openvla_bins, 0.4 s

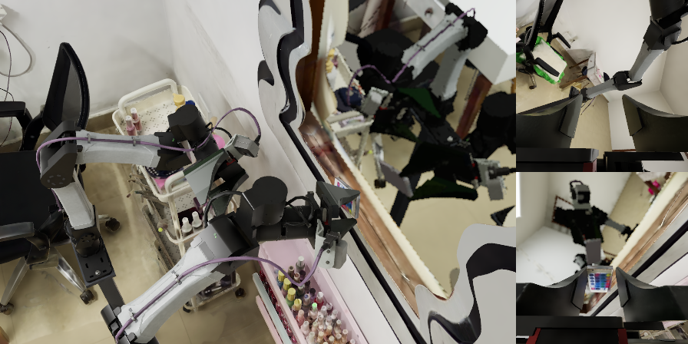R 171 66 1028, 98 -6 16, -1 92 40, 53. L -94 71 1199, 38 73 -57, -40 -43 -81, 75. Camera 1475, 0 -59 -81

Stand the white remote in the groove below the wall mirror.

144 123 136 130 127 127 111 128 128 129 128 129 129 222
